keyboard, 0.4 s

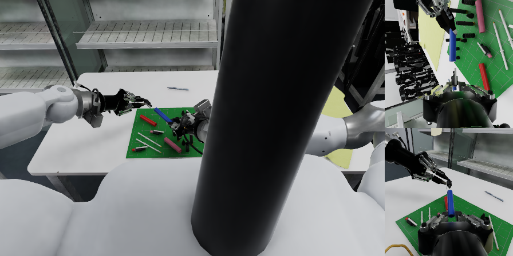R -95 597 616, -62 44 65, 70 -6 71, 16. L -188 576 701, 66 48 58, -44 87 -22, 15. Camera 688, -2 71 70, 100 3 0

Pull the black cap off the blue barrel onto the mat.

R> d46 r4 w19 q5 j1 x16 L> d10 f25 w1 k25 q13 j4 x15
